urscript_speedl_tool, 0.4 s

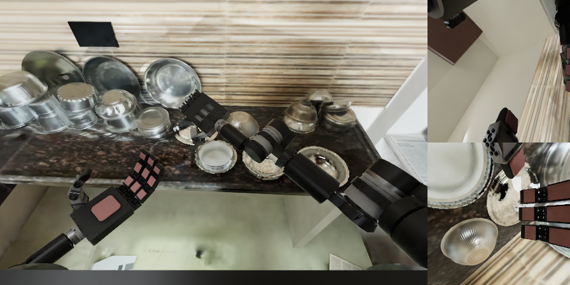R -62 587 599, -76 64 9, 9 -4 100, 46, tips -24 92 161, -31 137 165, -36 159 142, -33 178 115. L -313 481 315, -22 -39 90, -97 18 -16, 118, tips -31 -93 163, 55 -218 212, 50 -244 186, 47 -261 153. Base. Camera 685, 0 75 66, 100 1 0

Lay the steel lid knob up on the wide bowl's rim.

speedl(in_tool([0.000, 0.000, 0.000, 0.00, 0.00, 0.00]), a=5) # right
rq_move(158) # right
set_thumb([0.000, 0.000, 0.000]) # right
set_index([0.000, 0.000, 0.000]) # right
set_middle([0.000, 0.000, 0.000]) # right
set_ring([0.000, 0.000, 0.000]) # right
speedl(in_tool([0.000, 0.000, 0.000, 0.00, 0.00, 0.00]), a=5) # left
rq_move(10) # left
set_thumb([0.000, 0.000, 0.000]) # left
set_index([0.000, 0.000, 0.000]) # left
set_middle([0.000, 0.000, 0.000]) # left
set_ring([0.000, 0.000, 0.000]) # left
set_base([0.048, 0.011, 0.000])
